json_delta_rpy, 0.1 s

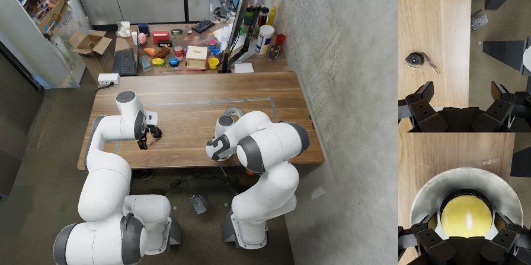R 373 -133 46, 0 0 -100, -100 1 0, 85. L 334 249 297, -1 -1 -100, -100 0 1, 85. Camera -178 4 1250, 49 -1 -87, -5 -100 -1

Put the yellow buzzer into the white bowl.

{"right": {"position": {"x": -0.1, "y": -0.1, "z": 3.7}}}
